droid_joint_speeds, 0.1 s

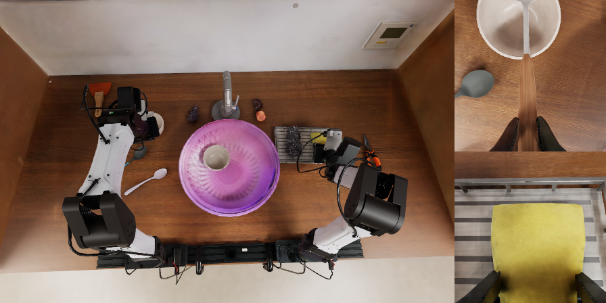R joints -23 105 36 23 -15 -15, 384 -369 23, 73 -3 -69, -5 -100 -1, 44. L joints 2 97 83 -55 -1 -10, 389 272 159, 30 3 -95, 23 -97 4, 12. Camera 28 25 915, 36 -2 -93, -3 -100 1

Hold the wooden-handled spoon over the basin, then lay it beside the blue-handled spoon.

[0.00, 0.00, 0.00, 0.00, 0.00, 0.00, 0.64, -0.05, -0.40, -0.58, 0.61, 0.05, 0.55, 1.00]
